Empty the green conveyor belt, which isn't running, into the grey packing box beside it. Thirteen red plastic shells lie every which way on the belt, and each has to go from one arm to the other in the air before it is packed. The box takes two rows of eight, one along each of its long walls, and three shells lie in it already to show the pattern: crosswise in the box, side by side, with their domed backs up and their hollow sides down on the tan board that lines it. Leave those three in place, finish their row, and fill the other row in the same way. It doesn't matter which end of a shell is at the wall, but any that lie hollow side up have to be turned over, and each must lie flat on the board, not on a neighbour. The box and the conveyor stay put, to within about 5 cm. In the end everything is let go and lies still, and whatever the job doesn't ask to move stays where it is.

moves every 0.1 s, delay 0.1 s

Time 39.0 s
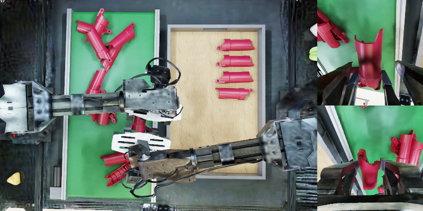C587 R478693250484594531597521486040 L485687255468594486594531487064

R518500514497511499490 L497485537499506495500
R525496527497514498490 L493489541499508494500
R518489524498511500490 L493492529499505496500
R519489524498511500490 L490496529500506496500
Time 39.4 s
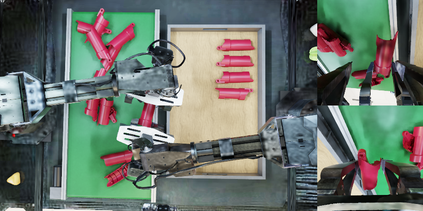C587 R483697255491595531595518474040 L486680266474596487595523480064

R524491521497512499490 L488499532500509494500
R527491523496514499490 L487499539501510491500
R530492527496515499490 L485499543502510491500
R531492526497516499490 L482500543503510492500
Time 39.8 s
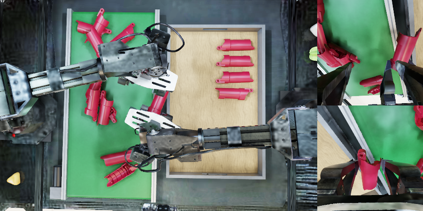C587 R491697263497596528590515459040 L483678277483598489595513470064

R531493523497516499490 L481500541504511492500
R521493513498510499490 L486501526502507496500
R522493512497509499490 L485502526503507496500
R527494513497512499490 L483502529504510496500
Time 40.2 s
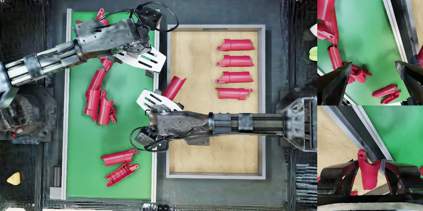C587 R500697271503597526582512445040 L479677290493600494592504461064

R532495516497515499490 L480501536506512494500
R533495517497516499490 L477500540507511495500
R534497514497515498490 L477501539507511495500
R533497511497514498490 L477501537507511496500
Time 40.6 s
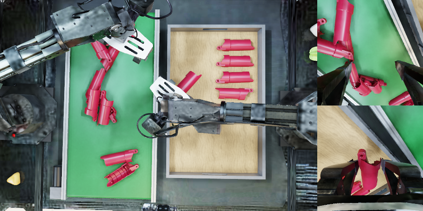C587 R511698276508597522572509431040 L473675301502600501586499448064

R537497509497517498490 L476502534507511497500
R541498507496519498490 L475502531508511497500
R531498504497514498490 L481503521505508499500
R531499500497515498490 L489505509502504501500
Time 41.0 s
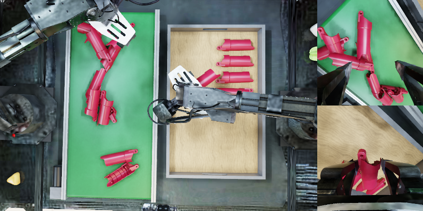C587 R523698279514598516556505418040 L466673313509599509578498438064

R536500495497518497490 L495506501
R541502490497521496490 L498507499
R541501486497522496490 L498507498
R536501477497520496490 L498506499
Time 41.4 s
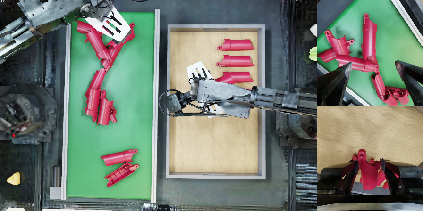C587 R535699277519598509536502407040 L464673314510599511578499437064

R532502469497519495490 L498506499
R522501474498513496490 L498506499
R522504471498512495490 L499504499
R525507469498514494490 L500504499
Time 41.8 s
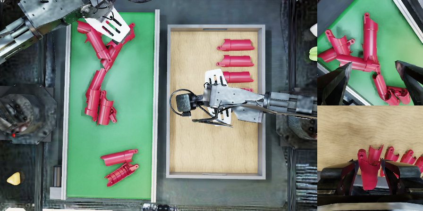C587 R545700269524597502514499401040 L464674314509599511577500436064

R522517474499512494490 L500503499
R516524481499507495490 L500503499
R511526488499504496490
R509521492499502496490
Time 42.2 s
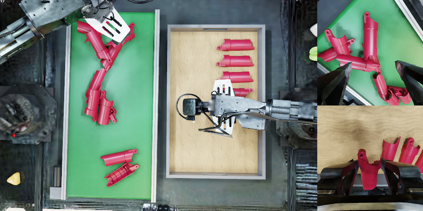C587 R551705261528596498500498400040 L464674314509599510577500436064

R508518495499500496490
R507516497500500497490
R507515497500500497490
R507513497
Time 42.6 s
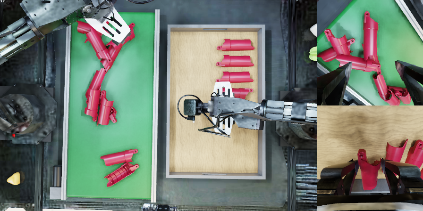C587 R552711260529596497498498400040 L464675314508599510577500436064

R507511498
R506509498500499497490
R505509498
R503510499500499499490
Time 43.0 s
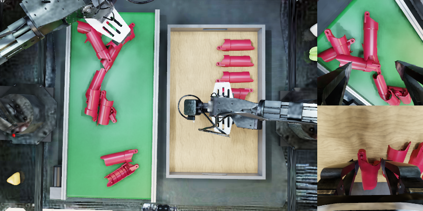C587 R552714261529596497498498400040 L464675314508599510577500436064

R503509498
R504506498
R505503498
R505503498
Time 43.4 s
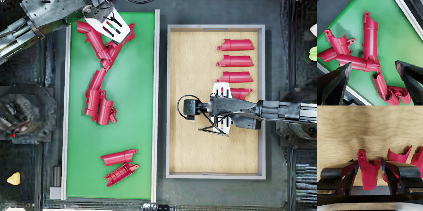C587 R552716261527596498498498400040 L464675314508599510577500436064

R505502498
R505502498
R505501498
R503501498
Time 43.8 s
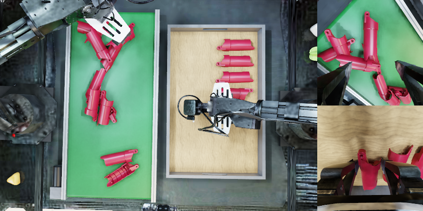C587 R552717261528596497498498400040 L464675314508599510577500436064

R502501499
hold
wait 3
R500500500499500500514 L507511506495500504493
R500499500499500500507 L513521512490501508493
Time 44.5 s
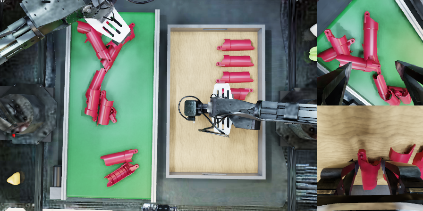C587 R553717260529596497498498400040 L464675314507599509577500436063

R499497501500501501505 L515529514485501510495
R498497501 L511532516484500511500
R498497501 L505519513489499507500
R494483501500500503500 L504519511489500506500
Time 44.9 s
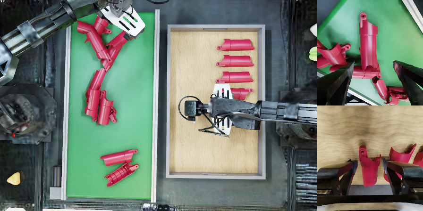C587 R553717260530595497498498400047 L468687317494600493575500434057

R489469502500500505500 L505524511487500507500
R487471502500500505500 L503519508490500506500
R483468504501497505512 L501516506492500504500
R480464505501494506512 L500517505493500503500
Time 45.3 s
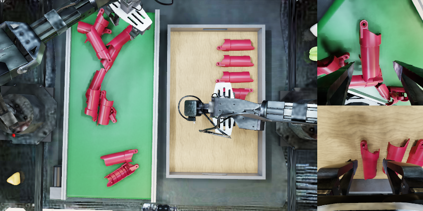C587 R552710260529596497499498400049 L469696320484597479575498434057

R478461505502493506508 L500520504493500503500
R470466507502489508500 L497520501495499502500
R462472507503486508500 L494520497496499501500
R466479506503488507500 L493515496
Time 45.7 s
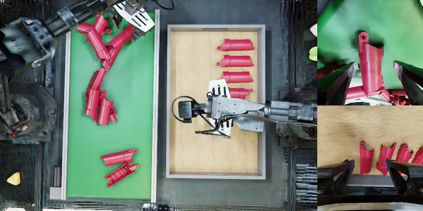C587 R545700263524597501509499400058 L469705319480594472574496433057

R465483506503487507500 L494510496
R460483507503486508500 L496505497
R466485505503489508500 L497501498501499499500
R465484505504488508500 L498500499
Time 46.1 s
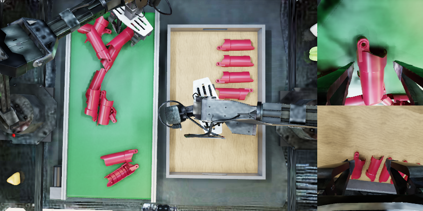C587 R534696265517598508524503403058 L467709318480593471574495433057

R460483505504486509500 L497500499
R467485503503489507500 L497500499
R466484504504489507500 L497500499
R462481504505487508500 L497500500
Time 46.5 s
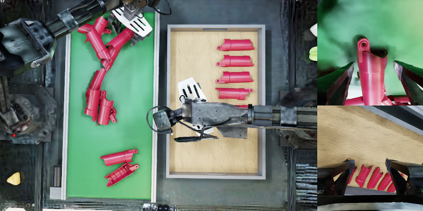C587 R523693267510599513538509408058 L467710318481594472574495433057

R457478504506484509500 L497499501
R455477503506484510500 L498499500
R457477503506485510500 L497500500499499500460
R458476503506486510500 L496500500499499500460
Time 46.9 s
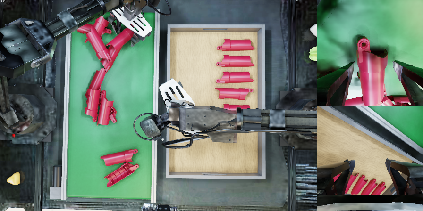C587 R510688269500598520553517417058 L467710318481594472574496433050

R459476502506486509500 L498500499499499500460
R460475501506486509500 L499499498500500500467
R463475500506487508500 L500499498500500500467
R464474500507488508500 L500499498500500500467
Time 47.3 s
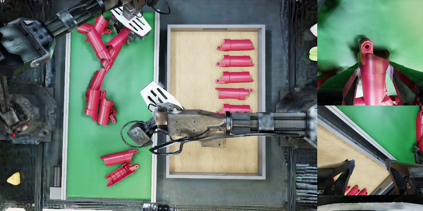C587 R497683270489596525565526429058 L466710318481594472575496434034

R468476499507488507500 L503485500501499499490
R471477498506488507500 L506470501502500498490
R480483499504492506500 L505471502
R482484500504494506500 L512466493505498499490
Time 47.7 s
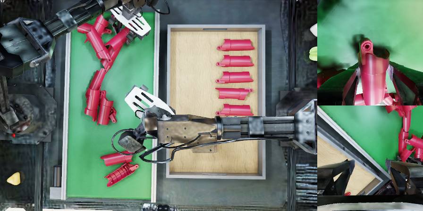C587 R488679270481594530573534441058 L466708318480594471574496433034

R482484500504494505500 L516464483506496501490
R481482499504494505500 L519459474507495503490
R486484499502496505500 L515468481506498501490
R488484501502496505500 L512475478507496502490
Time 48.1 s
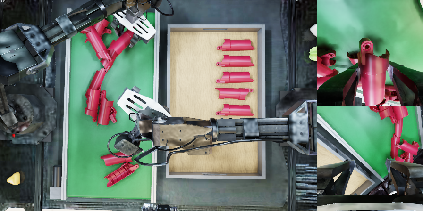C587 R483677271477592532576537448058 L470700312477594474577501437034

R487485502502496505500 L511479473508493504490
R486484504503496505500 L511479465509492506490
R488485504502497505500 L509483471506496504490
R491488506502498505500 L508483471507496504490
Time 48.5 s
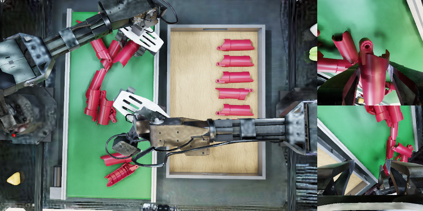C587 R480676271475591534578539452058 L474696303473594480582511443034

R492490509502498505500 L507483473509493504490
R493492510502498504500 L506483473509493503490
R495493512501499504500 L507484474508495502490
R497493510500500503500 L504486484506497501490
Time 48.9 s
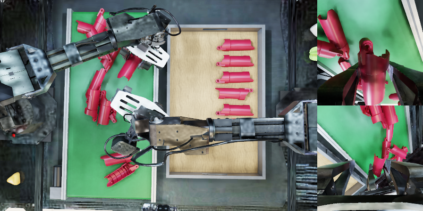C587 R477675272471589534579542456058 L476693293469594485584520450034

R498495510 L502487489505497501490
R499495509 L501487490505496500490
R500496509 L502487489505497500490
R500497509 L502487489505498499490
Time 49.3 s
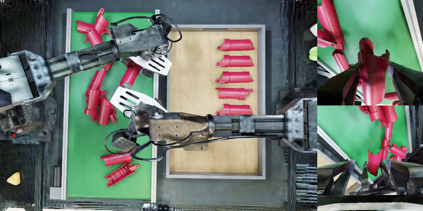C587 R477676275471589534579543456058 L477692289467594488586525455034

R500494507 L502489490504498500490
R500494507 L502488491504497500490
R500494508 L501489492504497500490
R500492507 L502488493504498499490
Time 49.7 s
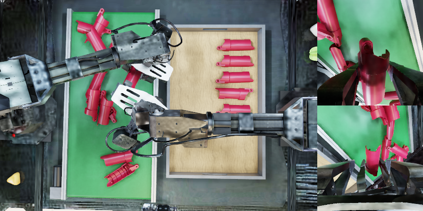C587 R478678276471589534579542456058 L478691286466593491586527457034

R500491507500501503500 L502489495503499499490
R499490505500500503500 L501490498
R499489505500501503500 L501490500502499498490
R499489504500501503500 L501490500502499498490
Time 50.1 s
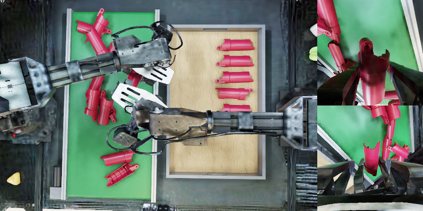C587 R478679277471589534580542456058 L478691284465593492586528458034

R499489504500501503500 L501490501502499498490
R499489503501501503500 L501492501
R499489502500500503500 L501495499
R499492501 L501496500
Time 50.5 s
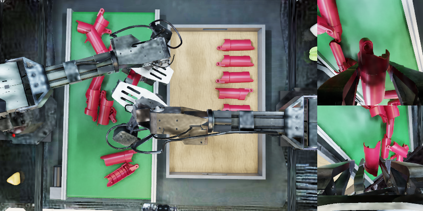C587 R478678278471589535579543456058 L478689284466594493587528459034

R499495500 L502498500
R500498500
hold
hold
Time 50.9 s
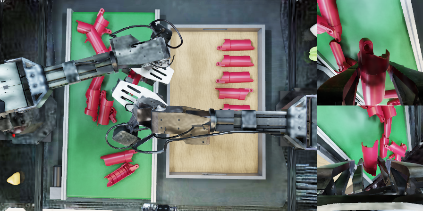C587 R477676278469589534578544456058 L478688284467594493587528459034

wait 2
R494513497505502501500
R487526497509504503500
R489527494507503501500
R487527492505500500500
R484524497503500501500
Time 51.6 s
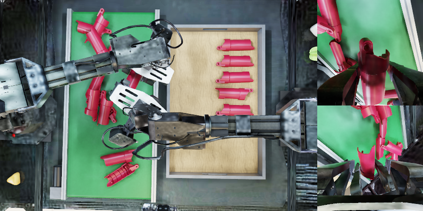C587 R474679278467585542574551457058 L478688284467594493587528459034

R485523501502501501500
R488520504
R495515503501501499500
R500510501
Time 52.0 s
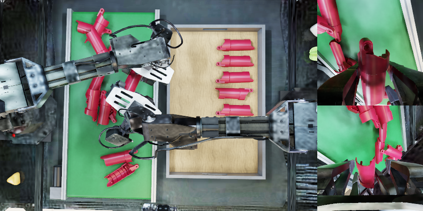C587 R470684278465583544574553458058 L478688284467594493587528459034

R501508500
R502508500
R502508500
R502508500
R502507499
R502507500
R501507499500501498460
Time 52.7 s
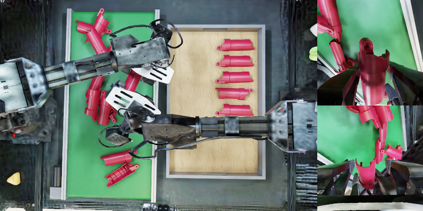C587 R470685279466583544573553458058 L478688284467594493587528459034

R501506499500500498460
R500504500500500499460
R498502501500500500464 L501501498
R498502500500500500464
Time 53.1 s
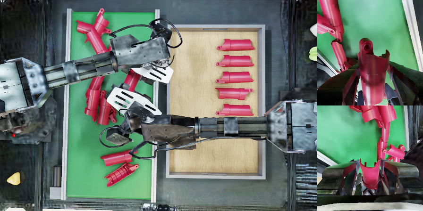C587 R471686278467583544574552457037 L478688285466594494587529459034

R498502500500500500464
R498501500 L501500499500500500531
R498501500 L501500498500500500531
R495506491498501500490 L507490507500499500526
R493508482497502501490 L513479518501498499507
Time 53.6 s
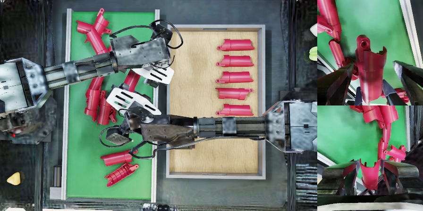C587 R471688278468584544574551457037 L479688284468594493587527459060

R495507483 L509483517
R511506485495505498490 L497487519503493500500
R528507488492510496490 L487489521505489499500
R531505491492510496490 L485488520505489498500
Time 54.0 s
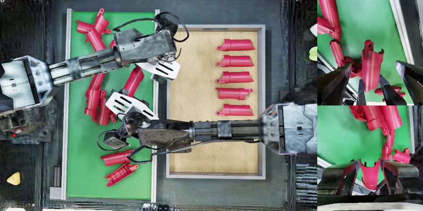C587 R471692274471586542572549451037 L482683287469595493589526463064

R535502491492511495490 L481490520506487497500
R539502491491513495490 L478493520507485497500
R533501492492512496490 L481495517506488497500
R535501491492512495490 L480496517506488497500
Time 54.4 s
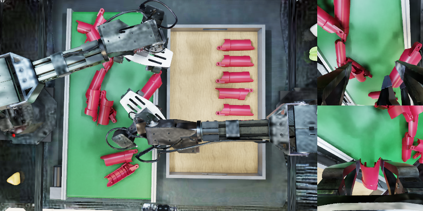C587 R483696271482591537567539436037 L478680292475597495595524478064

R539502489492513494490 L478497517506487497500
R534500491493512495490 L480498515505489498500
R536501490493512494490 L479499515505489497500
R540502489493513493490 L478499515506488497500
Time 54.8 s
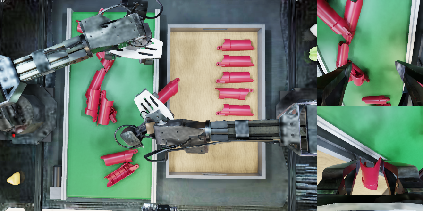C587 R494698268492595531558529424037 L474679296480598498598520492064

R536501491494511494490 L480499513505489498500
R536500490494512494490 L479500514505489498500
R540500488494514493490 L478502513505488498500
R537501490494512493490 L480501513504490498500
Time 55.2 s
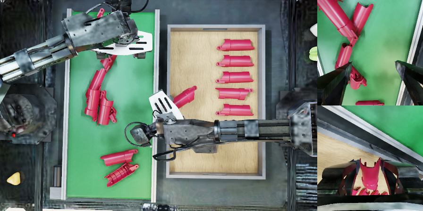C587 R507700264503597524547520414037 L469679299485599501599515506064

R538500489494511493490 L479502512504490499500
R541500487494513491490 L478502512504489498500
R537499489495512492490 L481503510504491499500
R538500489496512492490 L481503510504491498500
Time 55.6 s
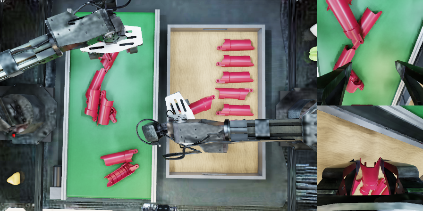C587 R519701259514598517534511407037 L464678302489599504598510518064

R541499488495513491490 L480504508504491499500
R537499489496511492490 L481503508503492499500
R539498488496511491490 L481504508503492499500
R541498486496512490490 L480506508503491499500
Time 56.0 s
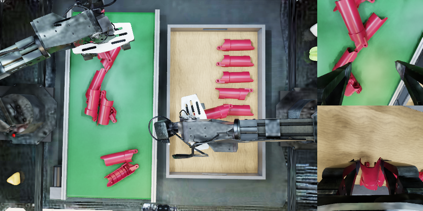C587 R531701255524597509521504402037 L460678303493600507596505527064

R537498488496511491490 L482505508503492500500
R538502487496511490490 L481506508503492499500
R541506486497512489490 L479507508503491499500
R531505491498509492490 L483506507503493500500
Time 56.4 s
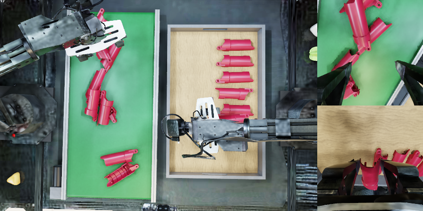C587 R542701250534594502506500400037 L456679304497599510593499536064

R521514494498505494490 L484506506502495501500
R515521496498502495490 L486506505502496501500
R514525496498502495490 L486506506501495501500
R512522497499502495490 L487506506501496501500
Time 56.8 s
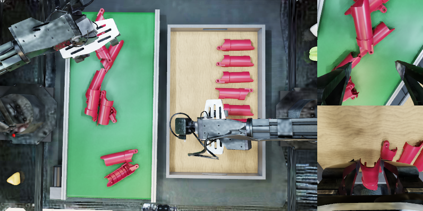C587 R548705248539592498500498400037 L453679305499599512591496542064

R511519498499501496490 L487506506501496502500
R511517499499500496490 L488506505501497502500
R510516499500500497490 L488506505501497502500
R510513499500500497490 L489505505501497502500
